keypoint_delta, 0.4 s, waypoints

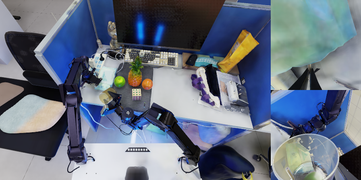R -161 777 450, -68 -17 71, 45 -86 23, 76. L -317 885 636, 4 99 12, -48 13 -87, 5. Camera 902, 1 84 54, 100 -1 0

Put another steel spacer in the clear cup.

R500500500519465510482536491 L514375440542495513523493509
